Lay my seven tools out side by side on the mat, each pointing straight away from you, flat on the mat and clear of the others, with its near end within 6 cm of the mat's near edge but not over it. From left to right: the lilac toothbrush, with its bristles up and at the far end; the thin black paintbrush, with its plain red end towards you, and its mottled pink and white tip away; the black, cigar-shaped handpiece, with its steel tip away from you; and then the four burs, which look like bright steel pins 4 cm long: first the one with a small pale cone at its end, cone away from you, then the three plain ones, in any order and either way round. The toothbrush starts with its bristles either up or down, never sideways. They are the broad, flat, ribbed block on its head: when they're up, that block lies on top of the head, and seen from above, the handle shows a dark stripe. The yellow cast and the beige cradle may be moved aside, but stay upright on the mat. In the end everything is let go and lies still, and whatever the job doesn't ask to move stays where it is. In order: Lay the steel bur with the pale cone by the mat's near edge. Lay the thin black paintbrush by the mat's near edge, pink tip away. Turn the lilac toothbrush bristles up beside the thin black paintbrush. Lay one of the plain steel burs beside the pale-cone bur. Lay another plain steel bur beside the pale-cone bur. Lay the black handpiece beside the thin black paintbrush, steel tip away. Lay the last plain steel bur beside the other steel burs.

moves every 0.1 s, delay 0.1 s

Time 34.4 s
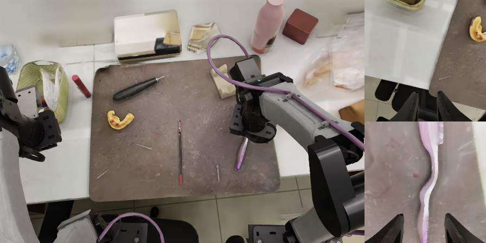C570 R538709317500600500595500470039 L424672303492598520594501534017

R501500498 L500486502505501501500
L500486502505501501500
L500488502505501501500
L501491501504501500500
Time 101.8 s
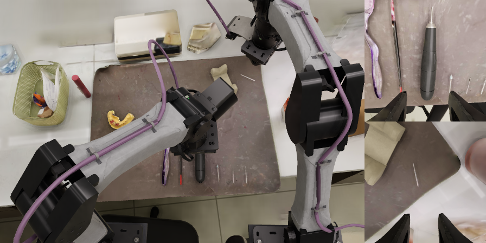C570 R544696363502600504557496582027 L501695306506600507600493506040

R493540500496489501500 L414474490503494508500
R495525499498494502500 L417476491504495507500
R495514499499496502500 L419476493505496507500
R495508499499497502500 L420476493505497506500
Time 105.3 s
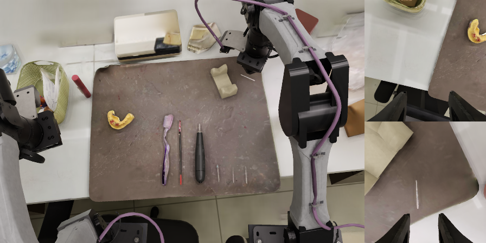C570 R543708364501600501548499588027 L424671303492597523594500534040

R498505496 L500496503
R498504496 L500496503
R498501497 L500496503
R499500498 L500496503
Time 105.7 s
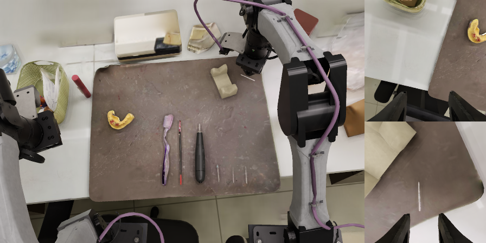C570 R542709364502600499547500588027 L424671303492597523594500534040

R499499498 L500496502
R499499498 L500498501
R499499498
R499500498
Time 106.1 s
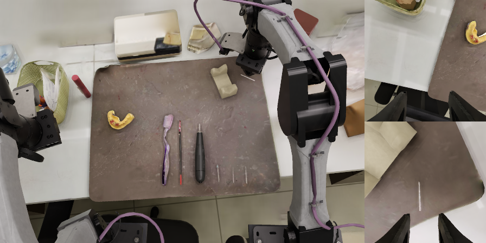C570 R542709364502600499547500588027 L424670304492597524594500533040

R499499499
R498502497
R498505496
R498507496
R498508495499499501500
R498508497
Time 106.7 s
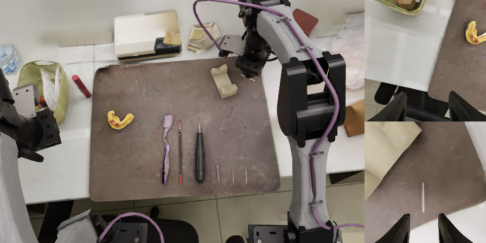C570 R542710362502600498547501588027 L424670304492597524594499533040

R497507498
R498508498
R498507499500500501500
R498507499
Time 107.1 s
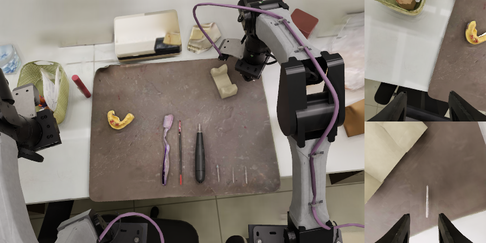C570 R542713361502600497547502588027 L424670304492597524594499533040

R498507500
R498510500
R498511499
R498513499
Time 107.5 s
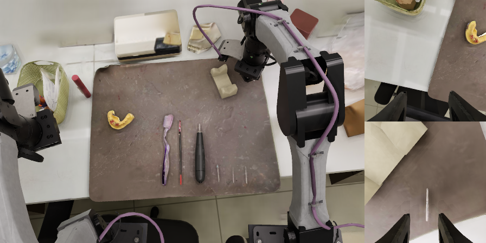C570 R542714361501600497547502588027 L424670304492597524594499533040

R499514499
R499513499
R499513499
R499513499
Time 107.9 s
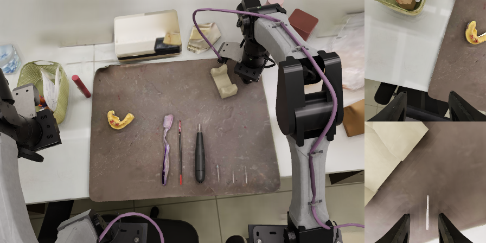C570 R542717361501600497547502588027 L424670304492597524594499533040

R499512499
R499514499
R500500500
hold
R500499500
hold
R500502500
R500504500
R500504500500500500479
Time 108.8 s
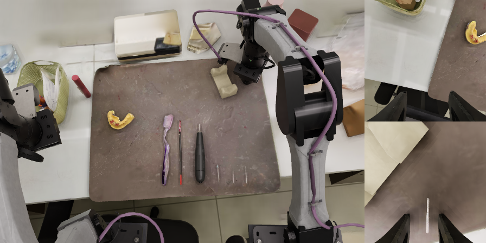C570 R542718361501600497547502588027 L424670304492597524594499533040

R500503500500500500479
R500503500500500500491
R500503500
R500503500
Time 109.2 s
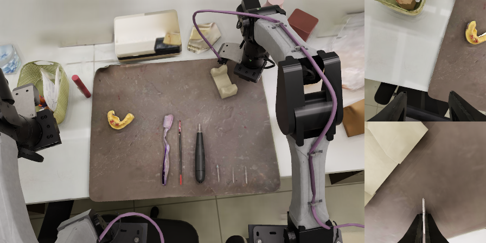C570 R542718361501600497547502588002 L424670304492597524594499533040

R500503500
R500496500
R500489500
R500472501
R499455503
R499452504502500501500
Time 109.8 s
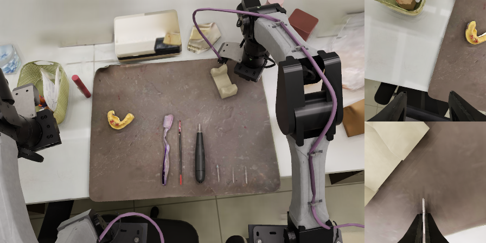C570 R542715362501600497547502588002 L424670304492597524594499533040

R500457500
R501472494
R501476495
R500479498
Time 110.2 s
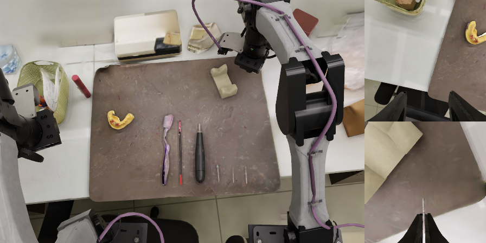C570 R541708363502600496547502588002 L424670304492597524594499533040

R500481500
R500481501503500501500
R500481502504500501500
R499481502504500501500
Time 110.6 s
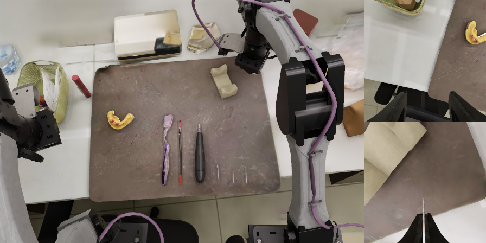C570 R542708362502600495547504588002 L424670304492597524594499533040

R499481502504500501500
R500481502504500501500
R500481502504500501500
R499481502504500501500
R500481502504500501500
R500481502504500501500
R499481502504500501500
R499481502504500501500
R500481502504500501500
R500481502504500501500
R500481502504500501500
R499481502504500501500
R499481502504500501500
R500482502503500501500
R500485502
R500486501
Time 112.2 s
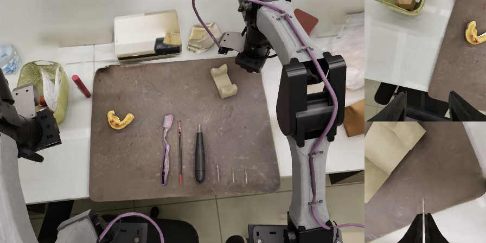C570 R542706362502600496547503588002 L424670304492597524594499533040

R500487502
R499487502
R500487502
R500485493503504501500
R501483484503508501500
R503482459503520501500
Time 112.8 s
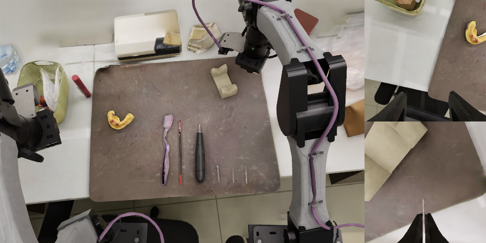C570 R542706360502600495547503588002 L424670304492597524594499533040

R503480443504530500500
R503484431505538500500
R502487431507543500500
R503493431507546500500
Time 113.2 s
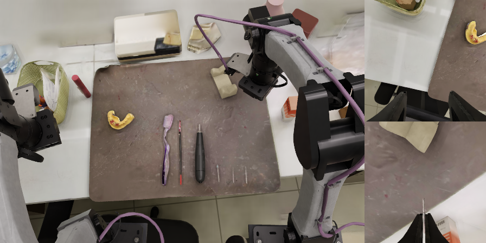C570 R544702338502600492567504574002 L424670304492597524594499533040

R504496430507548500500
R504497430507549500500
R504497429506549500500
R503513437505545501500
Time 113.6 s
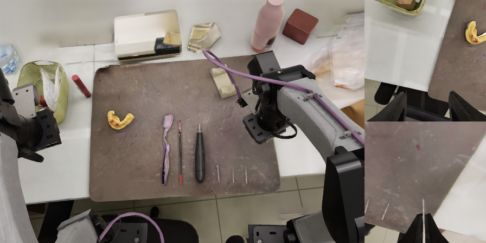C570 R546701310502600495591500540002 L424670304492597524594499533040

R503529445504542501500
R502541467502531500500
R500542490503521500500
R497532509506513501500
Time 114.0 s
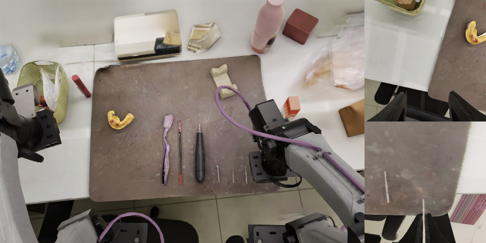C570 R548710290502600494600498508002 L424670304492597524594499533040

R496525514507507502500
R496516513506505502500
R497512511505503501500
R499507508504503500500
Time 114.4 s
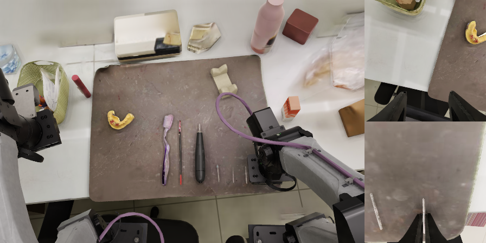C570 R547718291501600496600499502002 L424670304492597524594499533040

R500506505503503500500
R500506505502503500500
R500506505502503500500
R500506505503503500500
R500506505503503500500
R500506505503503500500
R500506505503502500500
R500503505503502500500
R500501505503502500500
R500501505503502500514
R500501505503502500514
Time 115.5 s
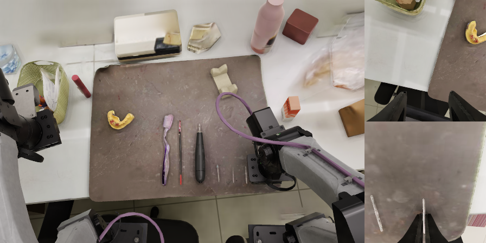C570 R547718291502600496600498502005 L424670304492597524594499533040

R498501505502502501509
R494501505502502503500
R494501505502502503500
R494501505502502504500
R494495505502502504500
R494488505502502503500
R494469506503502504500
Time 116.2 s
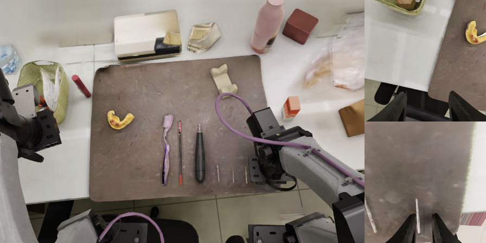C570 R548717291504600496600496502015 L424670304492597524594499533040

R496451506503502502500
R507434505503505500500
R518428500502507498500
R540435497502512496500
